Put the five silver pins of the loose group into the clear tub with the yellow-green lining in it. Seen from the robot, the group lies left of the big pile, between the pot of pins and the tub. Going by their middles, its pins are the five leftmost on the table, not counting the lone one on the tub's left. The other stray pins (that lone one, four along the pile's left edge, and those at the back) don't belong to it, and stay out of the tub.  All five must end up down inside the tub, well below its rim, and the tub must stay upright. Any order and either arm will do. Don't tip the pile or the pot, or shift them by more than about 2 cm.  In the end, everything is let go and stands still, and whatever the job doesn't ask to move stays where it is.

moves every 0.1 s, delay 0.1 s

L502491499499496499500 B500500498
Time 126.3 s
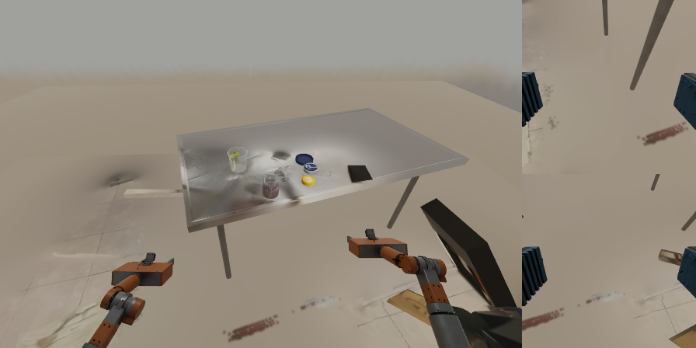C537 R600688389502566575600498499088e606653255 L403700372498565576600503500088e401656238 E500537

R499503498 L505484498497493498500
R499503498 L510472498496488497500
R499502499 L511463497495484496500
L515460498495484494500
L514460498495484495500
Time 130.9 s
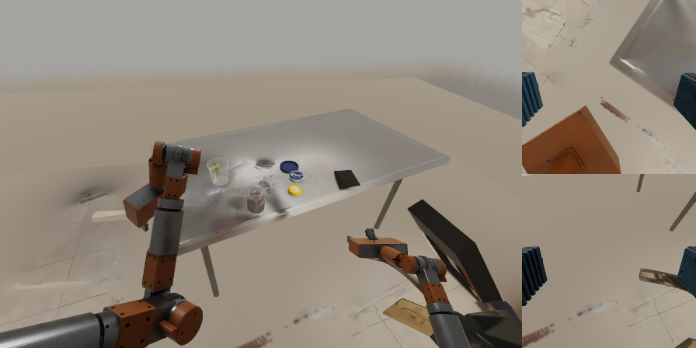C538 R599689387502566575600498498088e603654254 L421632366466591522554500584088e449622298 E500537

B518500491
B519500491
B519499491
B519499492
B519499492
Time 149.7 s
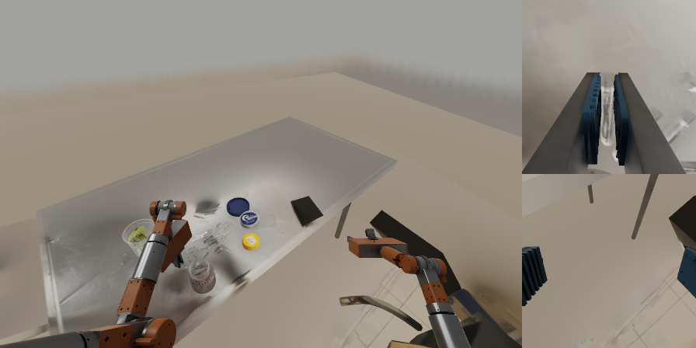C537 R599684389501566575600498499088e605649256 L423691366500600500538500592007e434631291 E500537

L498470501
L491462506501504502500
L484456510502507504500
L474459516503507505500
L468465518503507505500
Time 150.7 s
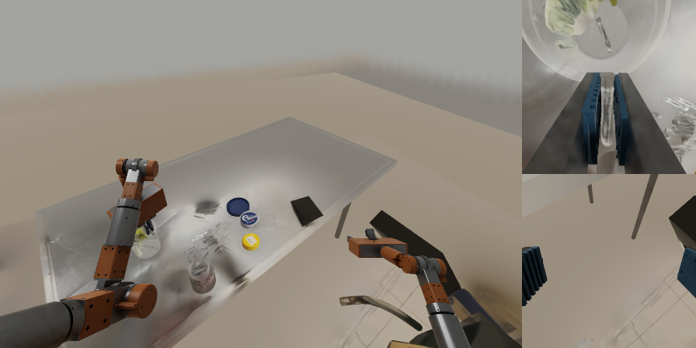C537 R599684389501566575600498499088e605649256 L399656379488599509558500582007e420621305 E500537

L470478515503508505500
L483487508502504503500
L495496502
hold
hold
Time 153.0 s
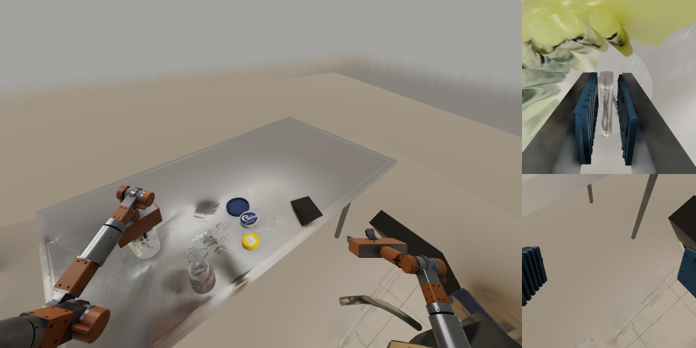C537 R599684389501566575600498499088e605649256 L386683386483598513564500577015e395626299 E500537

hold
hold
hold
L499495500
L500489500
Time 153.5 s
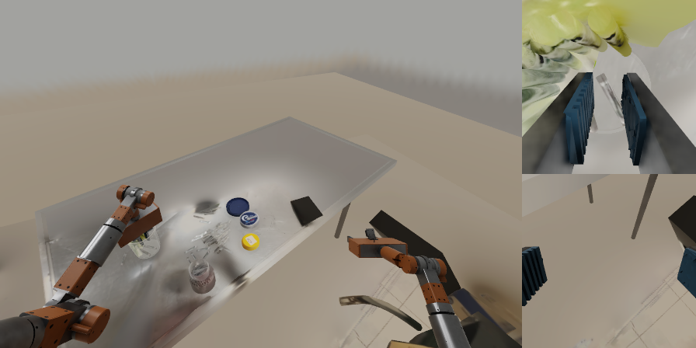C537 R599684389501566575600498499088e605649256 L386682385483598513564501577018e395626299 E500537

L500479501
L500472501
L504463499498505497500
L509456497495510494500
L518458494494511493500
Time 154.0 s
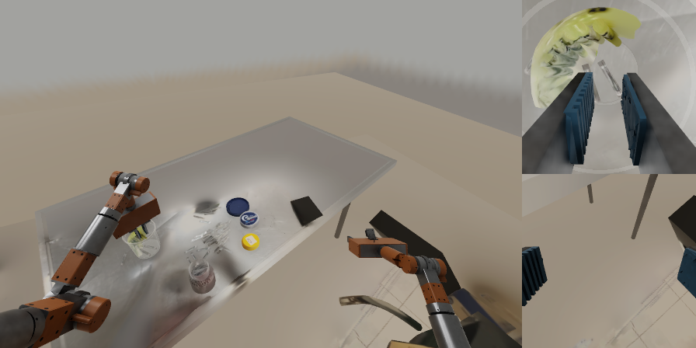C537 R599684389501566575600498499088e605649256 L389668384488599510569501573018e395623303 E500537

L527463490494511494500
L528471489494510494500
L527478490494511494500
L515488495497506497500
L504497500
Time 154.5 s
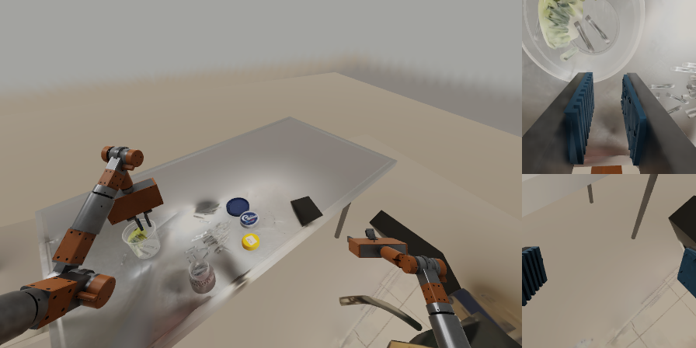C537 R599684389501566575600498499088e605649256 L400652379500600500581500558018e397616309 E500537

hold
hold
L518524494499500501500e508513491
L561575476499500502500e526541467
L597606454e539557445
L585584451499501498500e533544451
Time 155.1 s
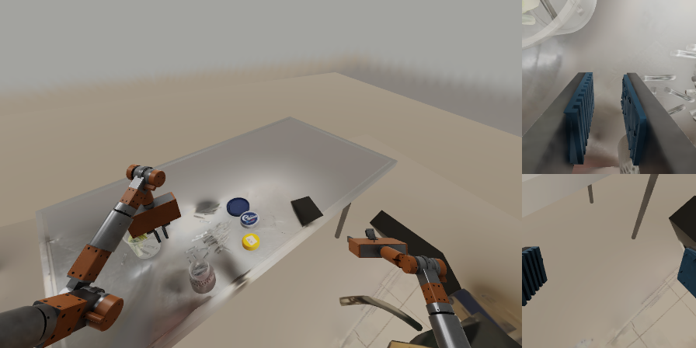C537 R599684389501566575600498499088e605649256 L418672373498600501581501559018e403624303 E500537

L538536473e514520476
L506507493
hold
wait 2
L500506501
L500512503500499500500
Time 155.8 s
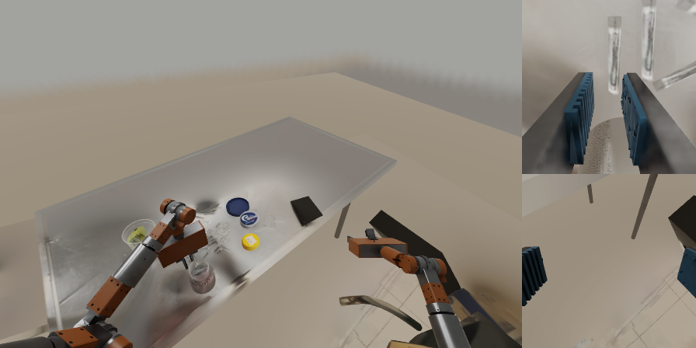C537 R599684389501566575600498499088e605649256 L435687364500600500582500558018e411634292 E500537

L499509502
L500507500
L500508500
L500507499
L500504500
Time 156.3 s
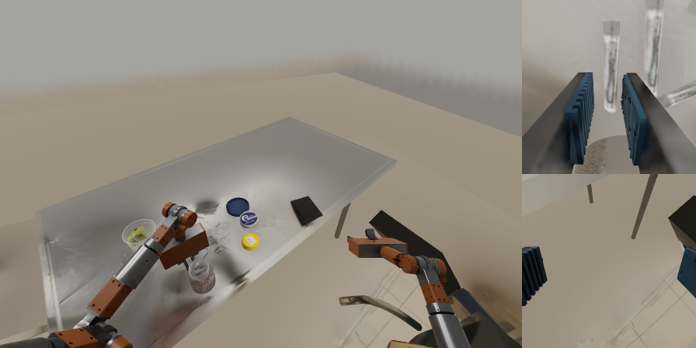C537 R599684389501566575600498499088e605649256 L435692364501600500581499559018e411634291 E500537

L500502500500500501488
L500501500500500501488
L500501499500500500495
hold
hold
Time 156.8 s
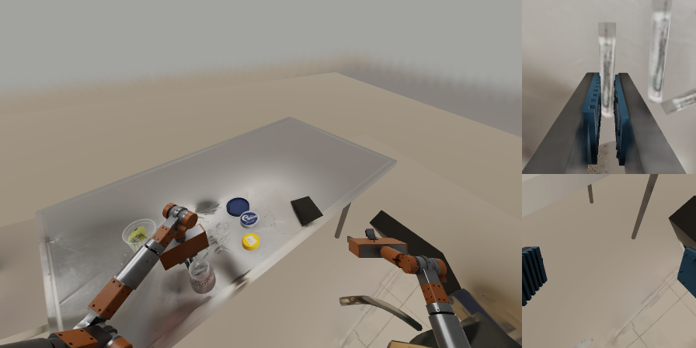C537 R599684389501566575600498499088e605649256 L435692365500600500581500559007e411634291 E500537

hold
L500494500
L500489500
L500480501
L499472501
L491464505
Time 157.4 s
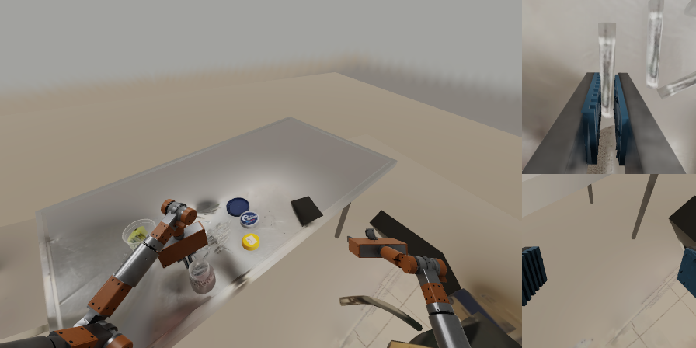C537 R599684389501566575600498499088e605649256 L434687364499600499581501559007e411633293 E500537

L483459509500499499500
L473463513
L467468515500498500500
L464471516
L463472517500499499500
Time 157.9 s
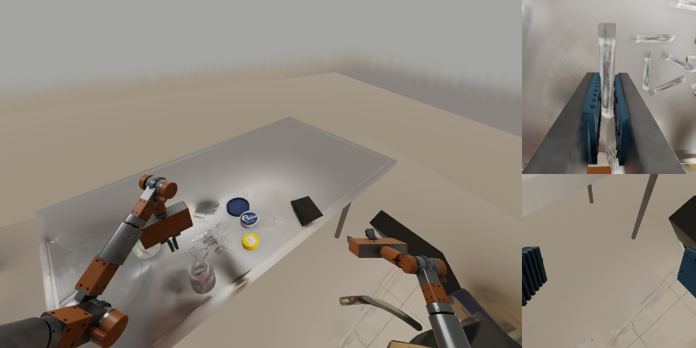C537 R599684389501566575600498499088e605649256 L422668369500600499580501560007e405626301 E500537

L462473517500498499500
L462473517
L463473516500499500500
L463473516499498500500
L467475514
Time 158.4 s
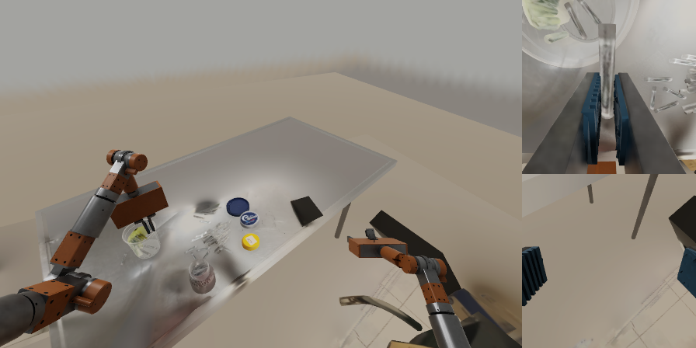C537 R599684389501566575600498499088e605649256 L402654377501600498578500562007e394615309 E500537

L471478513
L484488507
L496496502
hold
hold
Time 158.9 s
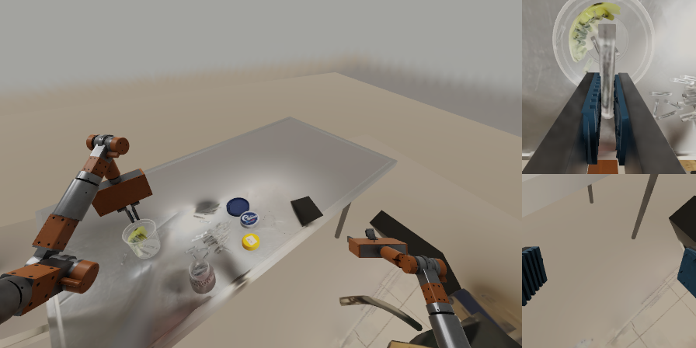C537 R599684389501566575600498499088e605649256 L391646381501600498577501564007e388608313 E500537

hold
L499509501500499499500e501503498
L498533504e505511493
L496558504e509520487
L495570500500500500500e511524484
L495566495500501501500e510523483
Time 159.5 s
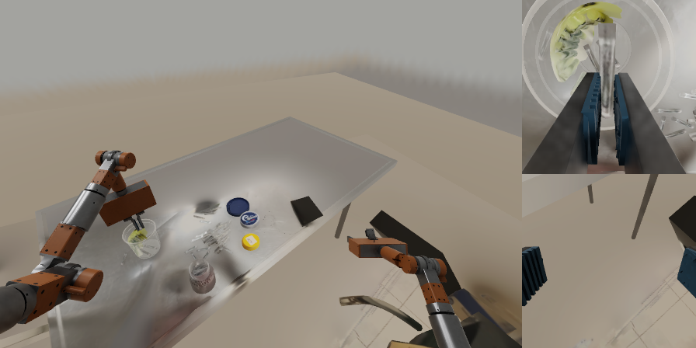C537 R599684389501566575600498499088e605649256 L389668384501600499577500564007e391613310 E500537

L497545493e507515489
L499518495e503506495
L500503499
hold
hold
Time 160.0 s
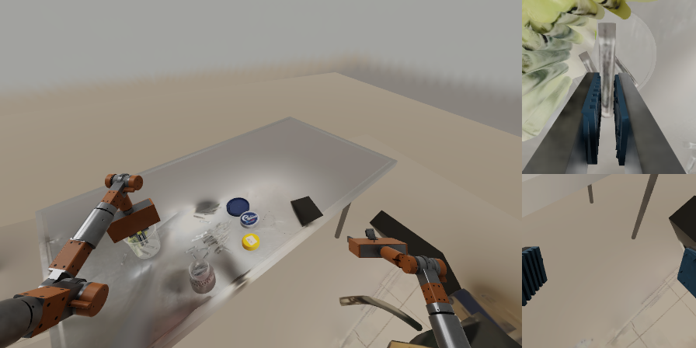C537 R599684389501566575600498499088e605649256 L388680382501600498577501563007e393619306 E500537

hold
L500505501
L500512501
L500510500
L500506500
L500505500
L500503500500500500509
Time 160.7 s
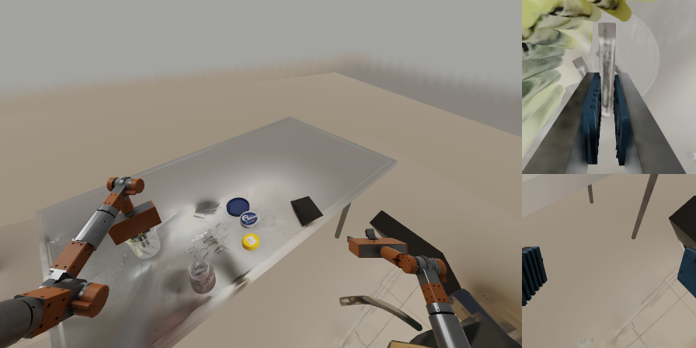C537 R599684389501566575600498499088e605649256 L388683382501600499577500564007e393619306 E500537

L500501500500500500509
L500500500500500500505
hold
hold
hold
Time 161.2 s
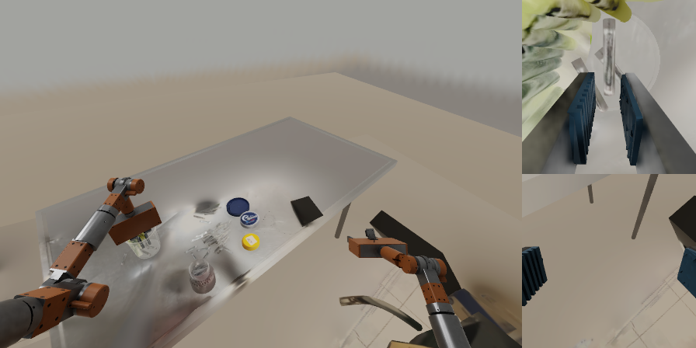C537 R599684389501566575600498499088e605649256 L388684382501600499577500564016e393619306 E500537

L500494500
L500488500
L500479500
L500471501501498500500
L504461501501497500507
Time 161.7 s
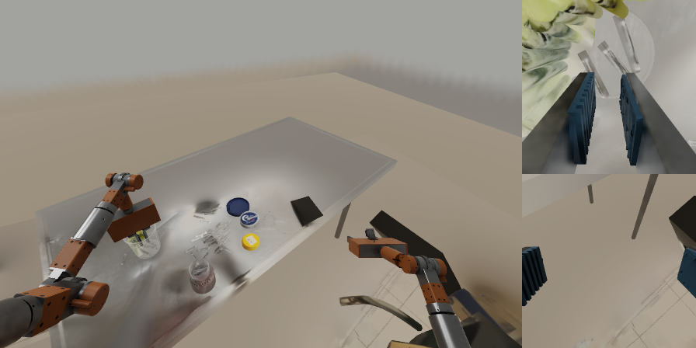C537 R599684389501566575600498499088e605649256 L389677382501600498577501563016e394618307 E500537

L508454499501498500507
L517455498
L526459496501498501500
L528468496
L529475496501499500500
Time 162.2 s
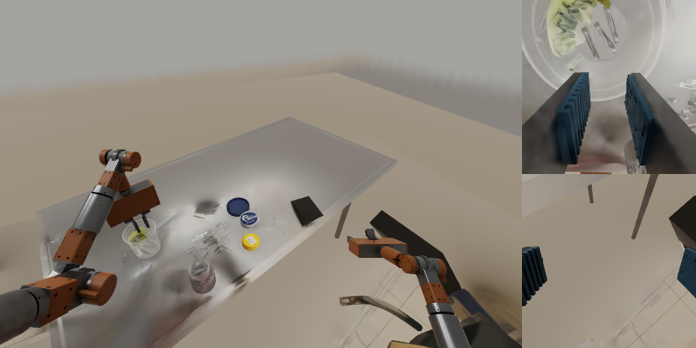C537 R599684389501566575600498499088e605649256 L397655380500600499575501567023e398615310 E500537

L517487498
L504498500
hold
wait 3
L519525499e514511492
L563578492499499501500e545533473
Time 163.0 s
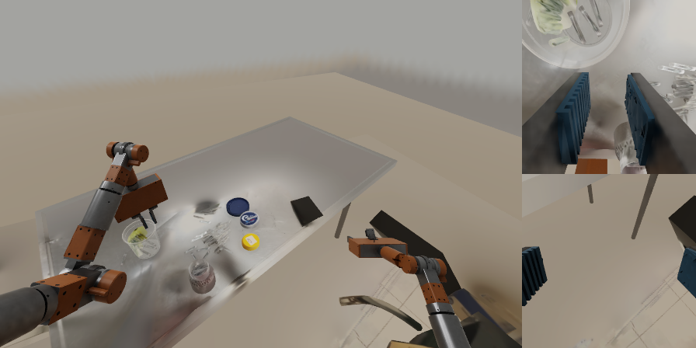C537 R599684389501566575600498499088e605649256 L404652380500600501574500567023e405616310 E500537

L598610476e566544455
L584587470499501499500e553533459
L538536482e523514480
L507507494
hold
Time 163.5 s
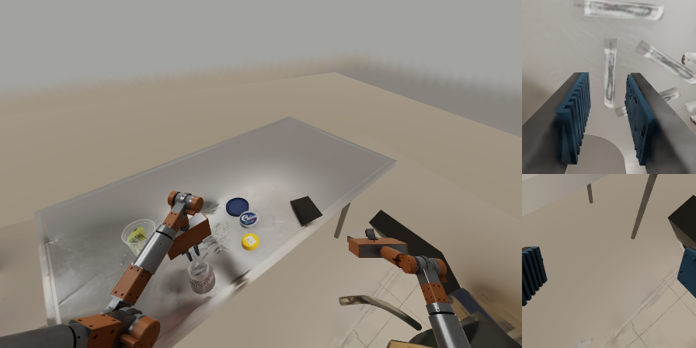C537 R599684389502566575600498499088e605649256 L437687372500600500574500567023e425629296 E500537

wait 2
L500505499500501499500
L501511499
L500509498
L500507499
L500509500
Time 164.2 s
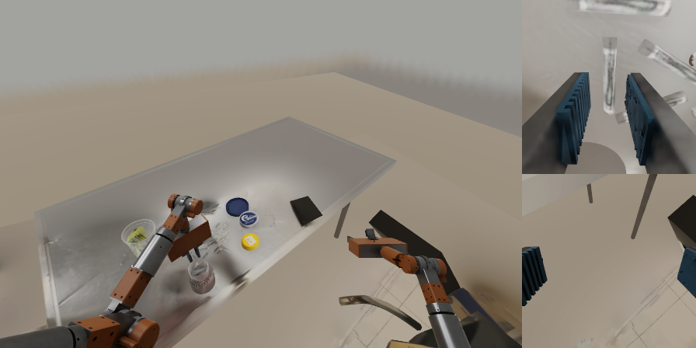C537 R599684389501566575600498499088e605649256 L437690372501600500574499567023e425630295 E500537

L500507499
L499504499
L500502500499500500483
L500501500499500500483
L500500500500500500492
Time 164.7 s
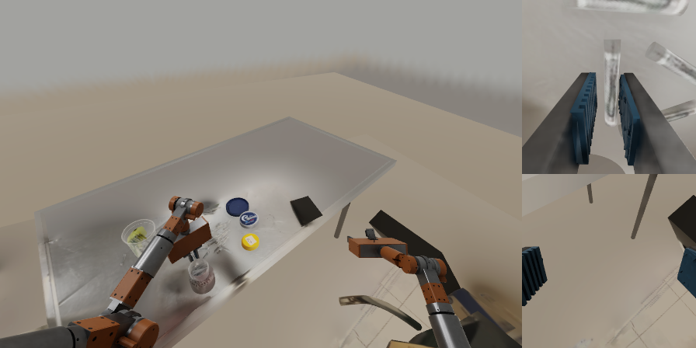C537 R599684389501566575600498499088e605649256 L437692372500600500574500567011e424630295 E500537

hold
hold
hold
L500494500
L500487500
L498477501
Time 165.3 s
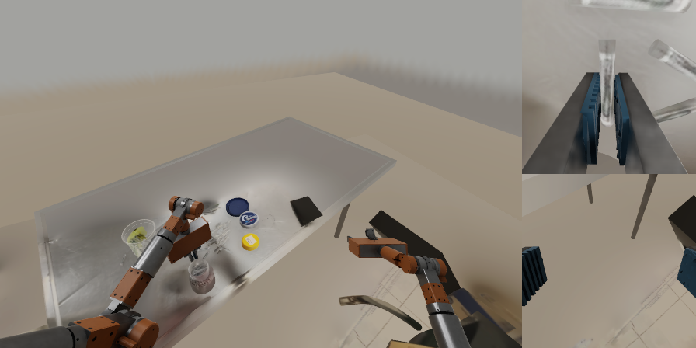C537 R599684389501566575600498499088e605649256 L436691371500600499574500567008e424630296 E500537

L496468502
L482464506501509500500
L468461509501517500500
L458464511501517500500
L455468512501517500500
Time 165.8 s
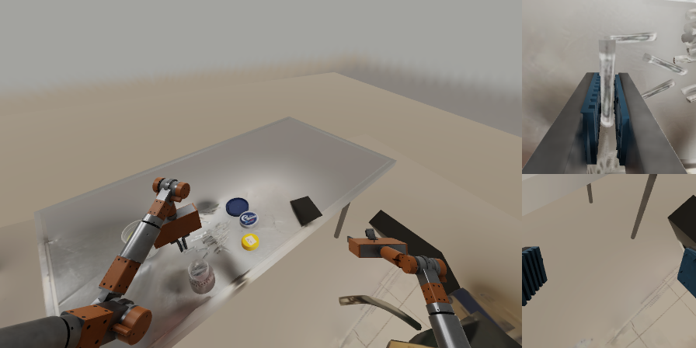C537 R599684389501566575600498499088e605649256 L427674373501600499585500553008e417626301 E500537

L453470512500517501500
L453469512500518501500
L454468512501518500500
L453469511501517500500
L458473510501517501500
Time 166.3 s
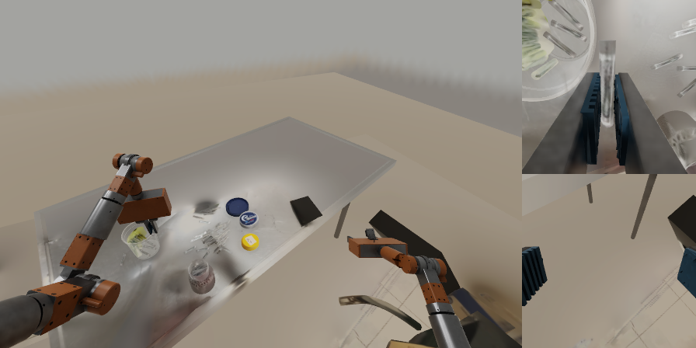C537 R599684389501566575600498499088e605649256 L403657379501600499598499520008e398617309 E500537

L464476509500517501500
L480486505500509500500
L494496502
hold
hold
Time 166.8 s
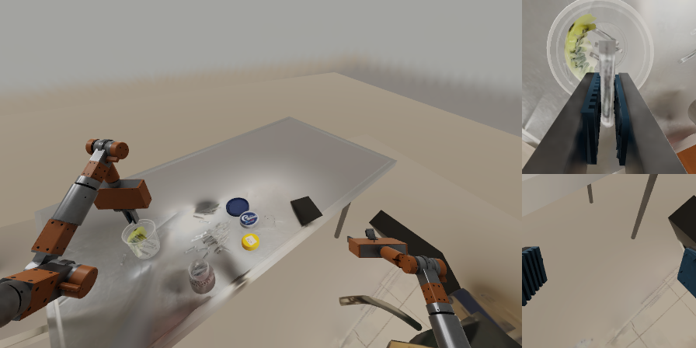C537 R599684389501566575600498499088e605649256 L389649382500600500600500502008e388610311 E500537

hold
L500517502e504506496
L496558505e512521487
L492588500e517530480
L494574492e514525481
L499532492e506512491
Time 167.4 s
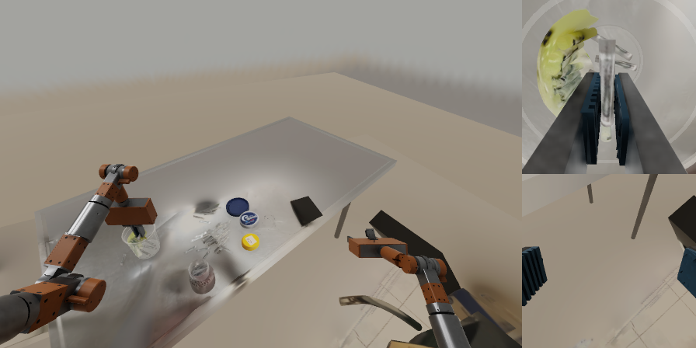C537 R599684389501566575600498499088e605649256 L387674383499600500600501502008e392617307 E500537

L501506498
L500500500
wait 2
L501506501
L501512501501500501500
L500509500
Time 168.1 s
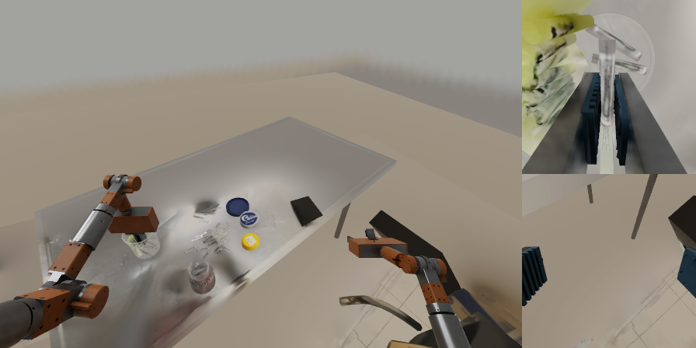C537 R599684389501566575600498499088e605649256 L387680382500600501600500502008e393620305 E500537

L500506499
L500506500
L500504500500500500509
L500501500500500500509
hold
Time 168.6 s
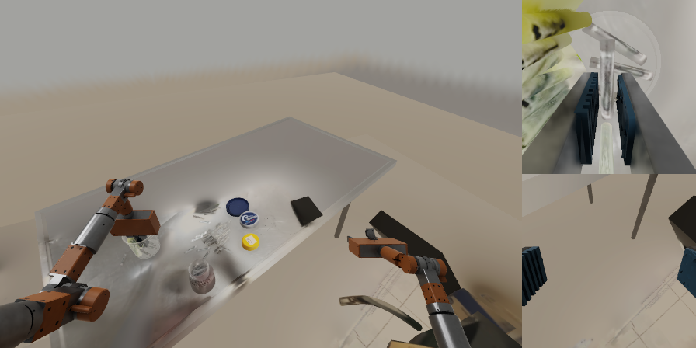C537 R599684389501566575600498499088e605649256 L387683382499600501600501502014e394621304 E500537

hold
hold
hold
L500493500
L500487500
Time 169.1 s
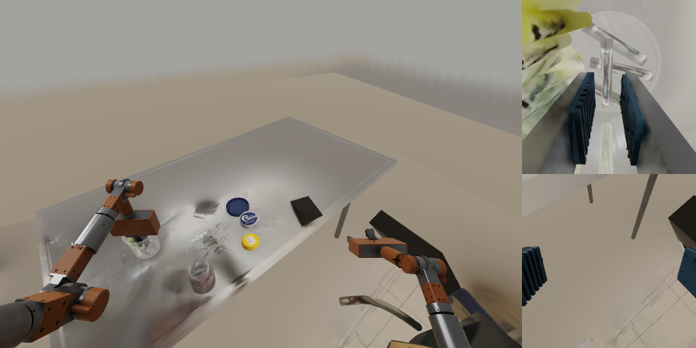C537 R599684389501566575600498499088e605649256 L387683382499600500600501502016e393620305 E500537

L500477500500508500507
L500467500500516500507
L508457502500518500500
L513450501500518500500
L527455500501518500500
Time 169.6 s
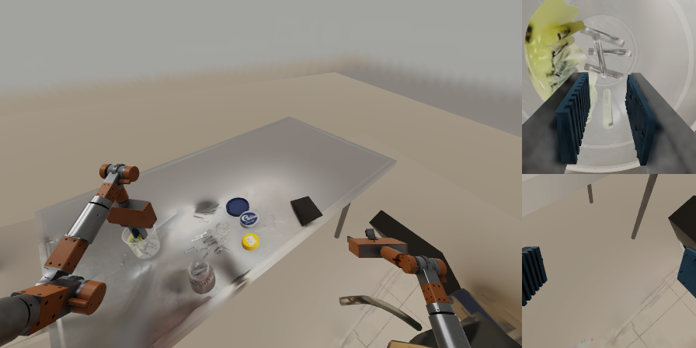C537 R599684389501566575600498499088e605649256 L389666381499600500598501480023e392617307 E500537

L537462499501518500500
L538470499501519500500
L535475500501519500500
L520487500500510500500
L505497501
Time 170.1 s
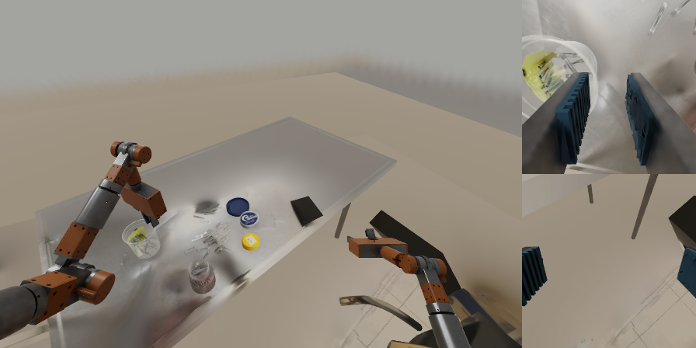C537 R599684389501566575600498499088e605649256 L407649381499600501586501448023e397612312 E500537

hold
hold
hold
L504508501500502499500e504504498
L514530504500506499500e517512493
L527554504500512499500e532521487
